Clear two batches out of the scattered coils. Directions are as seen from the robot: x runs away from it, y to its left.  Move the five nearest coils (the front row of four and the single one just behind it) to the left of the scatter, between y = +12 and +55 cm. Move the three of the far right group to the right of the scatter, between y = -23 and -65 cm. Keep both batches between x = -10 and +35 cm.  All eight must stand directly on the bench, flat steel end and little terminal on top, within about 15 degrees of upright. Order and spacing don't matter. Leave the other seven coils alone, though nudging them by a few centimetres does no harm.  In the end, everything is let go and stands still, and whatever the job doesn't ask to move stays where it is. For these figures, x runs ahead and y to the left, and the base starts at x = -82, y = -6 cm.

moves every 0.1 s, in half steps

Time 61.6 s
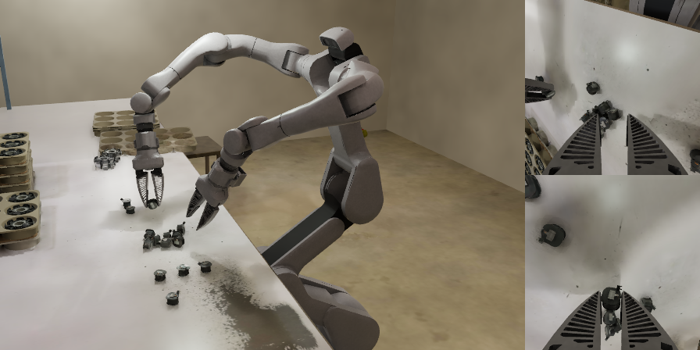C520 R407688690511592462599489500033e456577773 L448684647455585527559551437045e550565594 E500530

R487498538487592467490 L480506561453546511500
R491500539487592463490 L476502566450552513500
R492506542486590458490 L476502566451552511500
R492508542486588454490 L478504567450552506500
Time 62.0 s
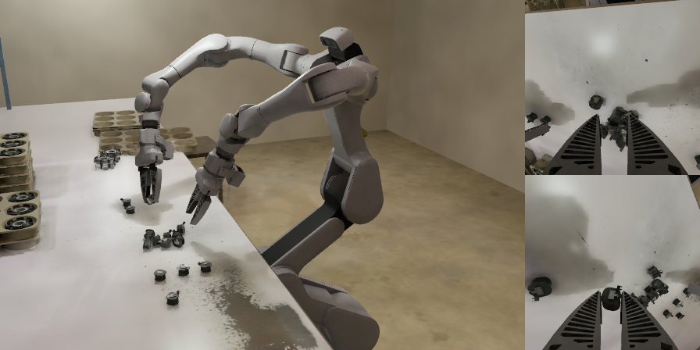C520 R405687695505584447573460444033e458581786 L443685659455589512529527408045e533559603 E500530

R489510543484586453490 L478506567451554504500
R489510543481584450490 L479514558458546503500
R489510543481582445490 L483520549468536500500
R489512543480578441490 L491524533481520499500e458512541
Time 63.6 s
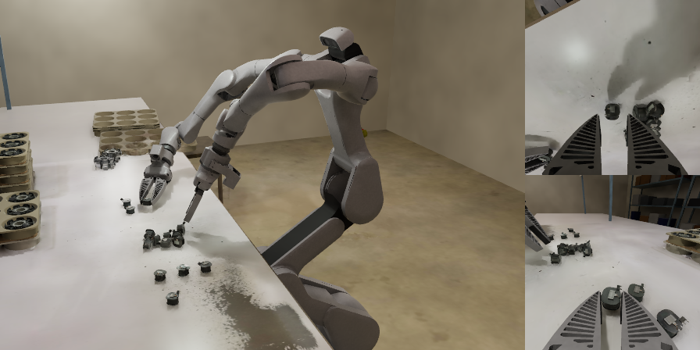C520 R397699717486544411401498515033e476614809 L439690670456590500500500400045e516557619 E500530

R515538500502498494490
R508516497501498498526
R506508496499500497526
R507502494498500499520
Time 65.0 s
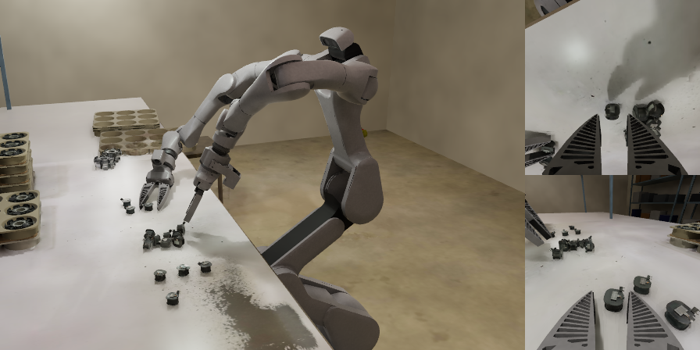C520 R399702717487544411401500515057e477616808 L439691670456590500500500400045e516558619 E500530

R500484506 L488522502
R499462514 L486534503
R499450523 L483540504
R495430539 L484536502
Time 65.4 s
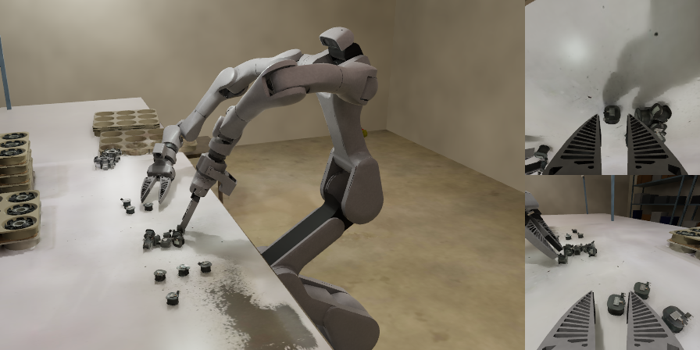C520 R400695720487544411401500514057e478611812 L436697670456590500500500400045e513562621 E500530

R496420548 L488532504
R496426548 L490524503
R498436542 L492520503
R499458530 L495516502
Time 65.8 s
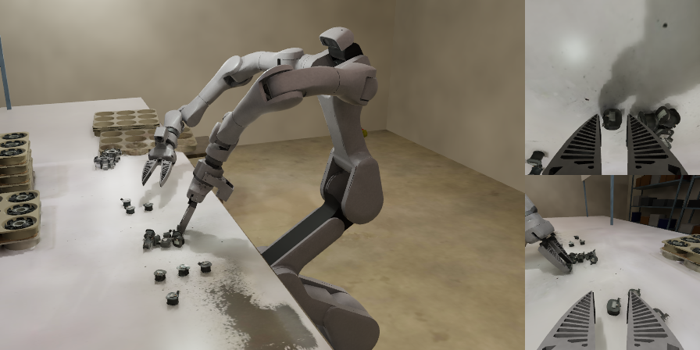C520 R400682727487544411401499515057e482603820 L433701670456590500500500400045e511565623 E500530

R497472518 L497514503
R501488509 L499506502501500498473
R502498505 L499502502501500498473
R500502504 L503500503501500498486
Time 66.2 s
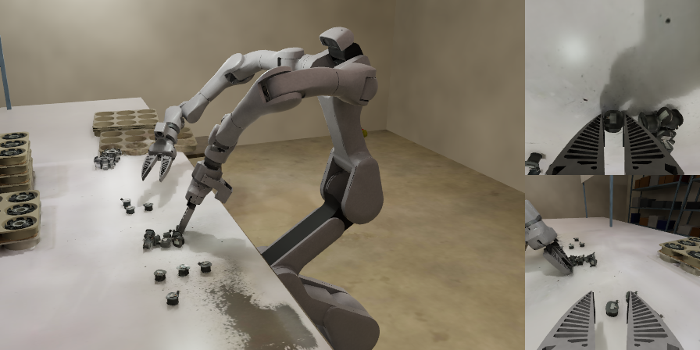C520 R400679729486543411401499515057e484602821 L433702670456590500500500400033e510566623 E500530

R501504503 L505500504501500498487
R501504503 L505502504501500498487
R501504503 L505494504
L504484501
L502462501
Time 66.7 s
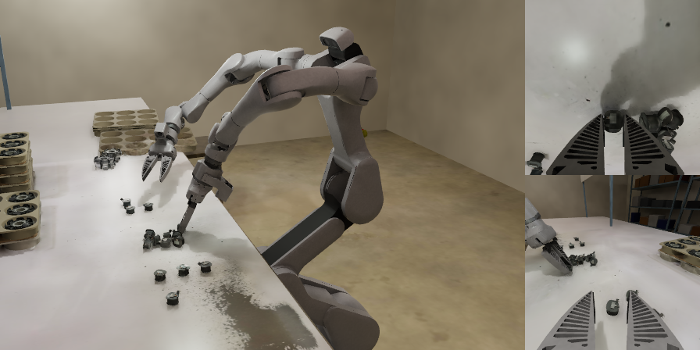C520 R400680729486544411401500515057e484602821 L434701671457590501500500400033e510564623 E500530

L499444497
L497436497
L495434496
L497458497
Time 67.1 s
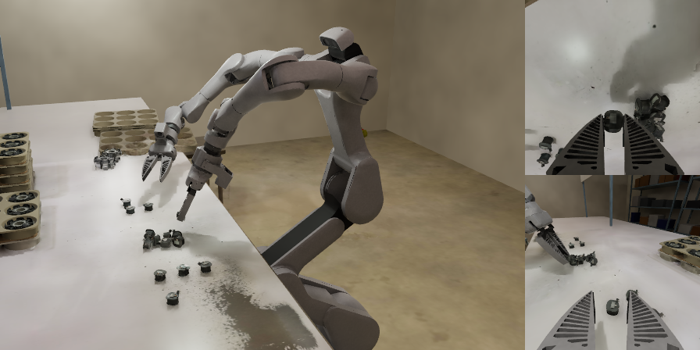C520 R400680729486544411401500515057e484602821 L433690671457590501500501400033e513558622 E500530

L497482497e508498490
Le504506491
hold
L500500496
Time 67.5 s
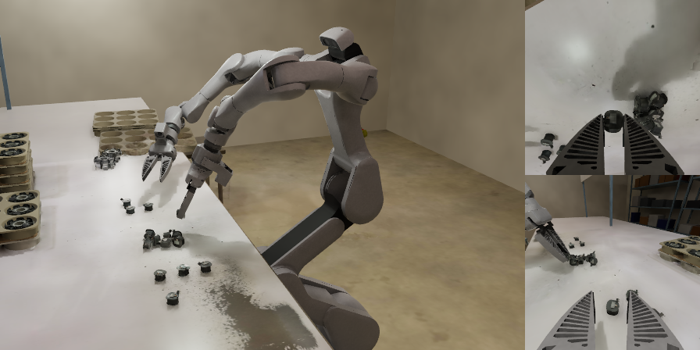C520 R400680729486544411401500515057e484602821 L433689671457590501500501400033e514558621 E500530

L497498497
hold
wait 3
L502498484502498501490
L505496470
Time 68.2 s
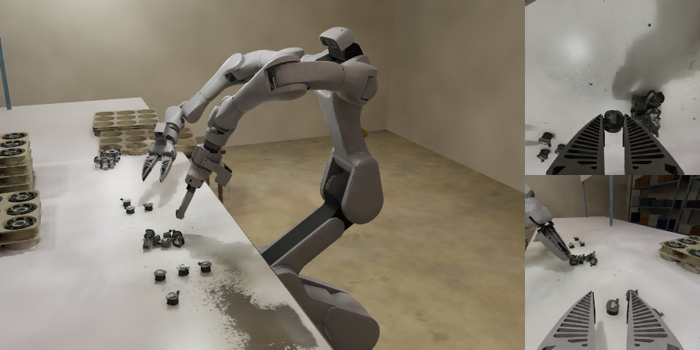C520 R400680729486544411401500515057e484602821 L433688669457590500501501400033e516558618 E500530

L514494437516480504490
L518490415529464507490
L517490401546442508490
L515488403560430506490
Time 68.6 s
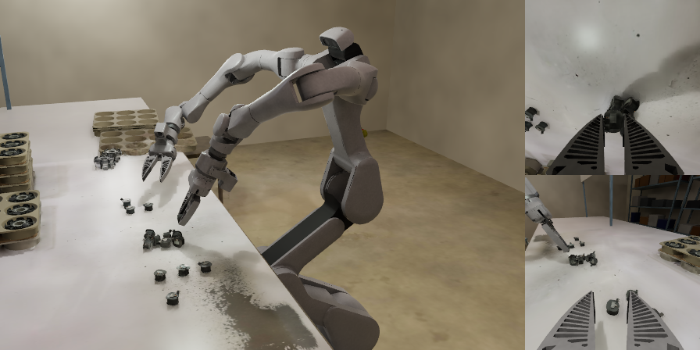C520 R400680729486544411401500515057e484602821 L437686653452587509527524407033e532561603 E500530

L518496404566426502490
L521498403566426500490
L520500405568428497490e620552452
L521502403569428495490
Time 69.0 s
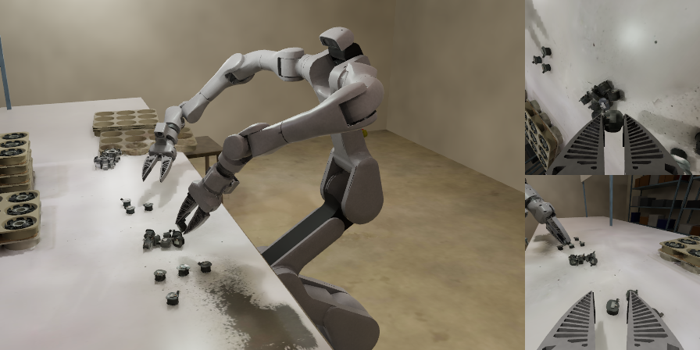C520 R400680729486544411401500515057e484602821 L440685636444580523565559451033e555571591 E500530

L523508404571432489490
L523508404572436487490
L516506403570438485490
L518510406572440481490
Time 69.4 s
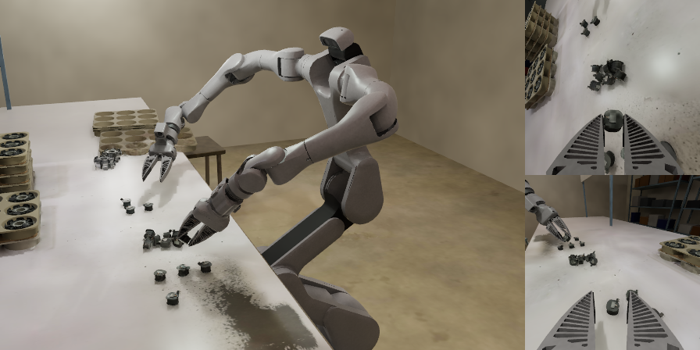C520 R400680729486544411401500515057e484602821 L444686619439571535579559517033e565577589 E500530

L517512408573444479490
L521516409574446475490
L521524409572452475490
L520532411569456473490
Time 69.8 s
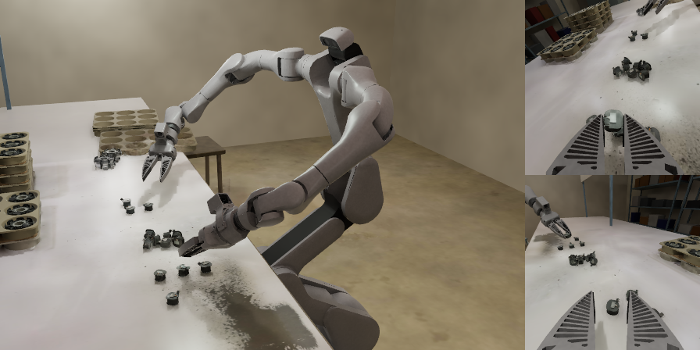C520 R400680729486544411401500515057e484602821 L448688600434559547569523568033e560584590 E500530

L519552424552470477490
L519566436534482483490
L512568468516492491490
L507566492505496493490
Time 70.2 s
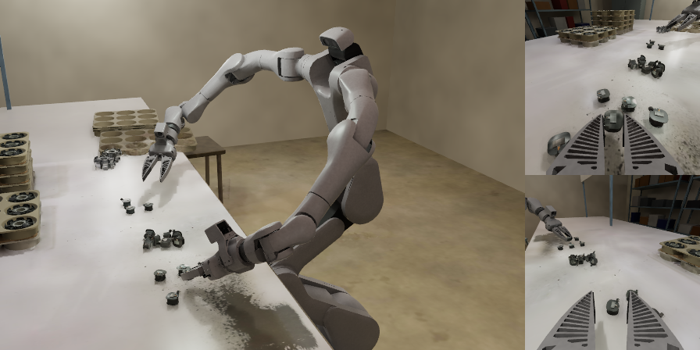C520 R400680729486544411401500515057e484602821 L450698589434555551561501579033e549597593 E500530

L502542505
L499522504
L497508503501500503527
L495502502501500503527
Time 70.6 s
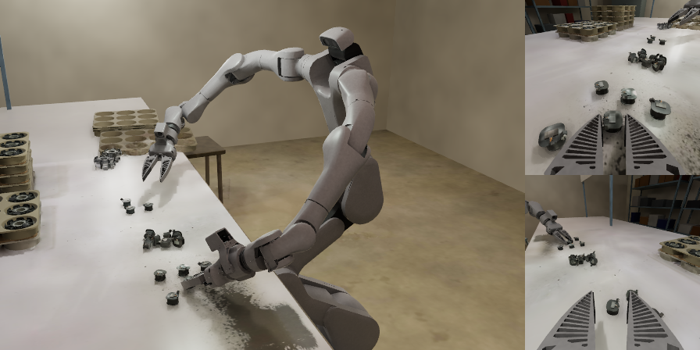C520 R400680729486544411401500515057e484602821 L451702589434555551561501579047e547601594 E500530

L501482498502500501520
L505462493
L518426481
L528400472
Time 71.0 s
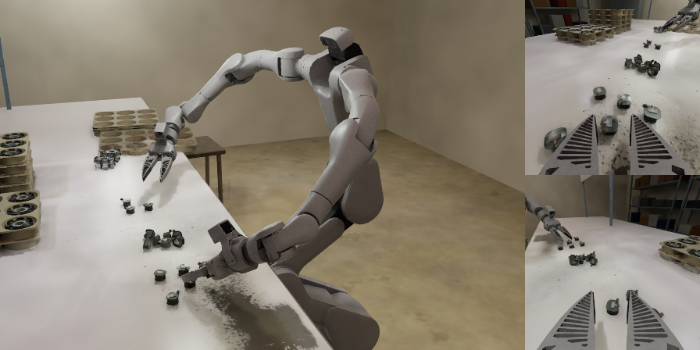C520 R400680729486544411401500515057e484602821 L454693589435555552562500578058e551595592 E500530

L519406469
L513430477
L508468490
L501488496
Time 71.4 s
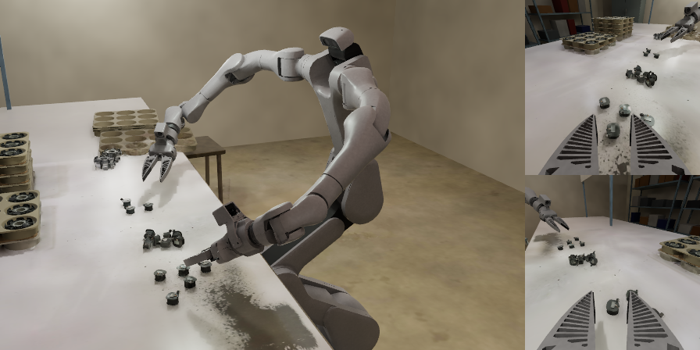C520 R400680729486544411401500515057e484602821 L456682585434554551561501579058e559586589 E500530

hold
hold
L503504499
L503504499
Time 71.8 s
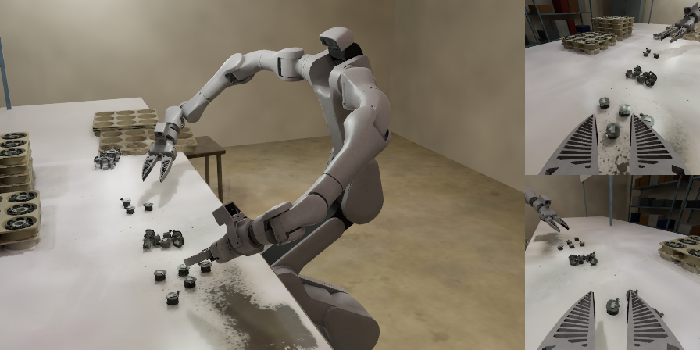C520 R400680729486544411401500515057e484602821 L456682585434555551561501579058e559586589 E500530

hold
hold
hold
hold
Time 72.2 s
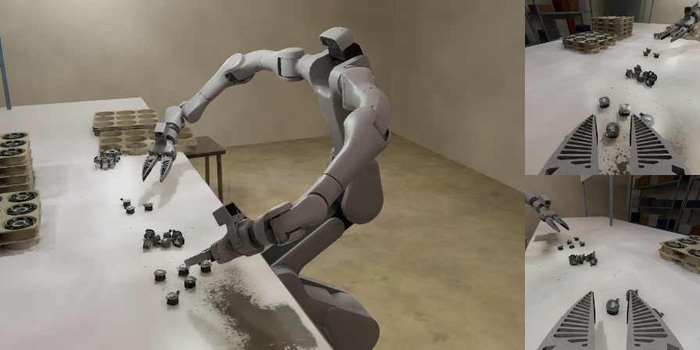C520 R400680729486544411401500515057e484602821 L456682585434555551561500579058e559586589 E500530

hold
hold
hold
hold
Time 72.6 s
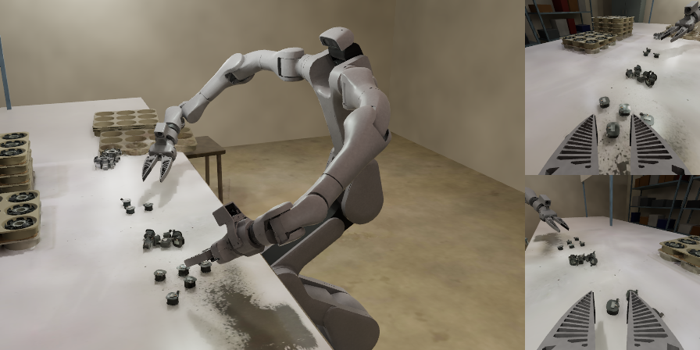C520 R400680729486544411401500515057e484602821 L456682585434555551561500579058e559586589 E500530

done
